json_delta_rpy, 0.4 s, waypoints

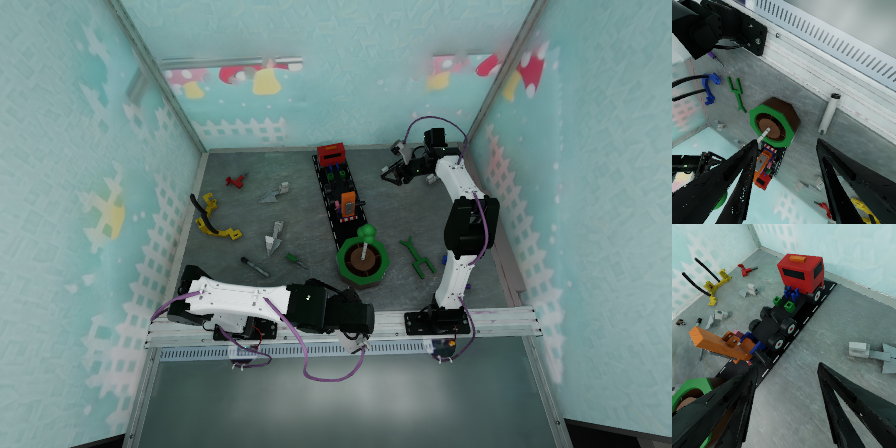R 477 -180 168, 31 72 -62, 77 -57 -28, 61. L 14 -22 206, 30 -34 -89, -38 81 -44, 59. Camera -148 6 953, 48 0 -88, -2 -100 -1

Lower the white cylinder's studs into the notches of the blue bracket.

{"right": {"position": {"x": 0.1, "y": -0.1, "z": 0.0}, "rotation": {"roll": 0.1, "pitch": -0.1, "yaw": 0.0}}, "left": {"position": {"x": -5.3, "y": 53.7, "z": -126.6}, "rotation": {"roll": 14.5, "pitch": -3.3, "yaw": -2.5}, "grip": 0.64}}
